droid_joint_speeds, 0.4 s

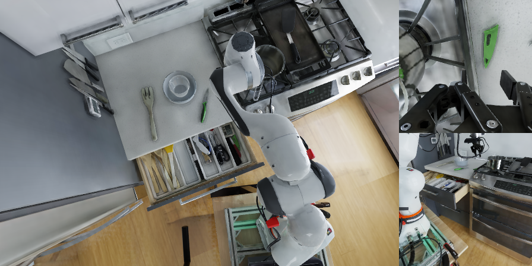R joints 26 34 -16 -70 4 115 6, 754 170 140, 22 -8 -97, -9 99 -11, 48. Camera 314 361 1017, 18 -1 -98, -11 -99 -1

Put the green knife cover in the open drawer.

[0.02, 0.11, 0.02, 0.06, 0.00, -0.03, 0.05, 0.46]
